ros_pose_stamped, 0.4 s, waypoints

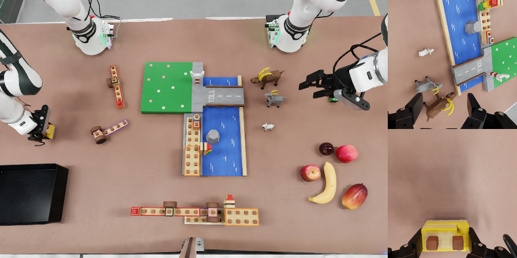R 504 -669 29, 1 1 -100, 100 1 1, 63. L 468 417 332, -19 -44 -88, -21 -85 47, 68. Camera 855 34 1047, -33 -1 -94, 0 100 -2
right_pose: {position: {x: 0.5036, y: -0.6686, z: 0.0290}, orientation: {x: 0.704, y: 0.710, z: 0.006, w: 0.002}}
right_gripper: {position: 0.0635}
left_pose: {position: {x: 0.4677, y: 0.4171, z: 0.3323}, orientation: {x: 0.961, y: -0.127, z: -0.066, w: 0.238}}
left_gripper: {position: 0.0678}

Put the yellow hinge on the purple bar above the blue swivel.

right_pose: {position: {x: 0.4950, y: -0.6341, z: 0.0751}, orientation: {x: 0.703, y: 0.712, z: 0.000, w: 0.001}}
right_gripper: {position: 0.0235}
left_pose: {position: {x: 0.4679, y: 0.4177, z: 0.3324}, orientation: {x: 0.961, y: -0.126, z: -0.064, w: 0.237}}
left_gripper: {position: 0.0673}
